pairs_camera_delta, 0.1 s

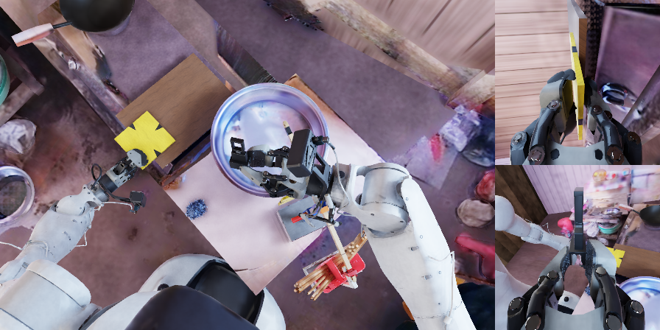R -2 -3 703, -96 -24 11, 26 -85 46, 20. L -319 -26 1205, 72 -63 27, -8 31 95, 8. Camera 1176, 0 -23 -97

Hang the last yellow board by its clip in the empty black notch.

R: position x=+0 y=+0 z=+0 rotation rx=+0.1 ry=+0.0 rz=+0.0 grip=-20 | L: position x=+0 y=-6 z=-27 rotation rx=-0.4 ry=-0.1 rz=-0.1 grip=-8
